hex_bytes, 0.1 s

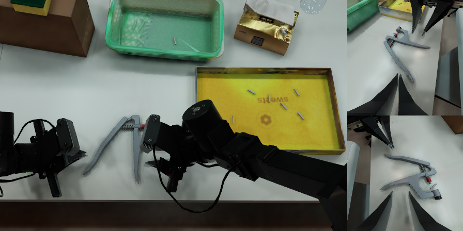R -29 815 250, -72 68 11, 23 9 97, 32. L -185 816 252, 72 64 26, 33 1 -94, 0. Camera 850, 2 92 39, 100 -2 0

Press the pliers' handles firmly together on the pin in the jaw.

7C77BA82884583C7AC971800800800800800800FFF
